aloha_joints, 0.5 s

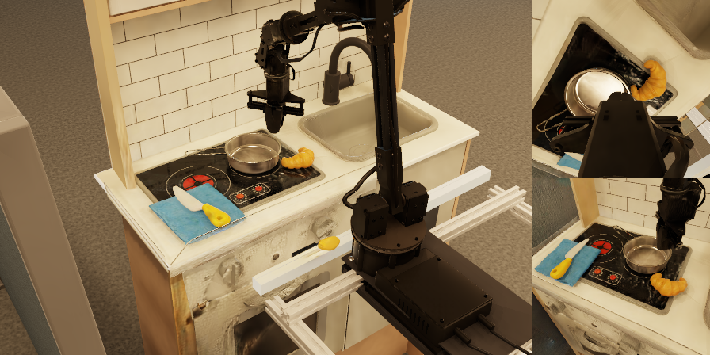R joints -6 16 13 1 59 44, 328 -38 72, 0 0 -100, -77 -63 1, 0. Camera -472 493 641, 69 -44 -58, -54 -84 0
[-0.109, 0.283, 0.230, 0.014, 1.036, 0.762, 0.00]

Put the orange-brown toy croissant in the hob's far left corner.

[-0.159, 0.241, 0.335, 0.020, 0.987, 0.936, 0.80]
